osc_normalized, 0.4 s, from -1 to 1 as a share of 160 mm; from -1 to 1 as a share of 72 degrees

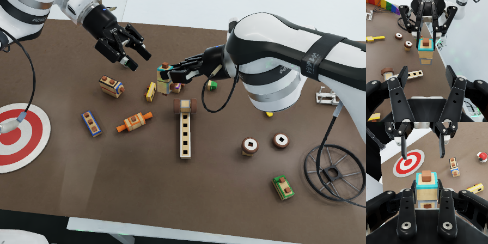R 451 96 290, 11 87 -48, 85 -34 -41, 32. L 474 167 295, -46 -77 -45, -87 28 40, 69. Camera -7 8 859, 49 6 -87, 10 -99 -1

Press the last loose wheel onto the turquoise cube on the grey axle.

[0.029, 0.053, 0.040, 0.008, -0.013, -0.003, 1.00, 0.003, 0.000, 0.001, 0.000, 0.000, 0.000, -0.57]
